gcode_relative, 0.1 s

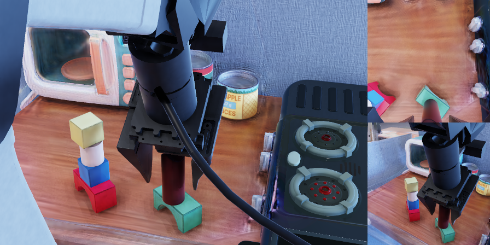R 258 -45 72, 40 -1 -92, 0 -100 1, 55. Camera -250 -185 499, 81 20 -55, 24 -97 0

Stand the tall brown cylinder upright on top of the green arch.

G91 G1 X-1.4 Y-0.1 Z4.0 A0.0 B0.0 C0.0 S53.9
